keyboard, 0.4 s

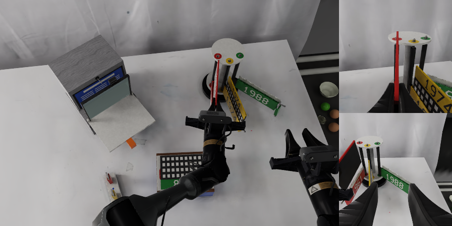R 285 634 278, -7 25 97, 100 1 7, 34. L 118 742 430, 12 12 99, 99 -1 -12, 4. Camera 944, -2 88 47, 100 2 0

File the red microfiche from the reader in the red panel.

L> d1 f2 x4
